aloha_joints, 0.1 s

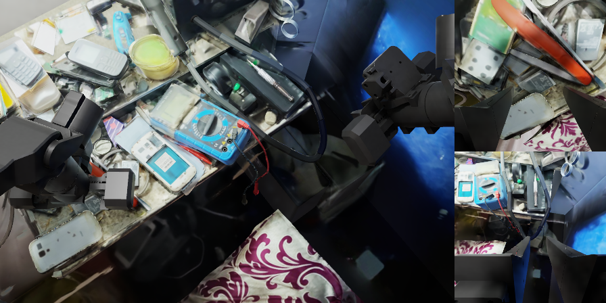R joints 11 107 96 -54 -23 -39, 421 -155 164, 30 47 -83, 83 -56 -1, 21. L joints -11 87 51 -55 -1 -21, 234 267 36, 0 1 -100, 18 -98 -1, 67. Camera 61 -9 785, 38 7 -92, 18 -98 0
[-0.186, 1.510, 0.894, -0.955, -0.012, -0.363, 0.78, 0.199, 1.863, 1.667, -0.936, -0.408, -0.679, 0.25]

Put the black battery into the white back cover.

[-0.186, 1.535, 0.856, -0.893, -0.012, -0.363, 0.78, 0.199, 1.863, 1.667, -0.936, -0.408, -0.679, 0.25]
